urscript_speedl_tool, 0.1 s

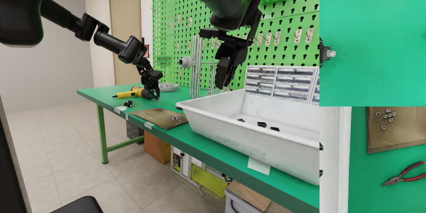R 233 85 614, -5 93 36, 77 -19 61, 26. L -23 208 996, 36 88 30, -73 47 -50, 24. Camera 255, 0 27 96, 100 0 0

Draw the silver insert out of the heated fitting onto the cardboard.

speedl(in_tool([0.218, -0.133, 0.062, 0.21, 0.41, 0.07]), a=5) # right
rq_move(204) # right
speedl(in_tool([0.000, 0.000, 0.000, 0.00, 0.00, 0.00]), a=5) # left
rq_move(255) # left
